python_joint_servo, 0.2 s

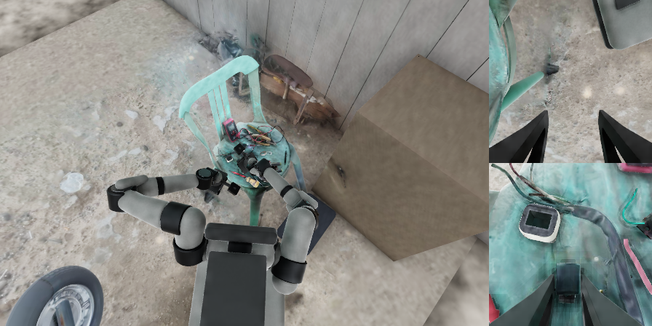R joints -24 14 -45 -83 21 42 -9, 524 49 17, 43 49 -76, 75 -66 0, 22. L joints -59 64 -81 -134 -18 41 -64, 316 135 133, 0 -1 -100, -93 36 0, 43. Camera -173 -9 1319, 47 2 -88, 9 -100 2
right.servo_j([-0.421, 0.251, -0.781, -1.450, 0.373, 0.735, -0.155])
right.gripper.move(0.022)
left.servo_j([-1.032, 1.110, -1.422, -2.339, -0.312, 0.719, -1.116])
left.gripper.move(0.043)

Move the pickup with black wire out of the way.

right.servo_j([-0.421, 0.251, -0.781, -1.450, 0.373, 0.734, -0.155])
right.gripper.move(0.031)
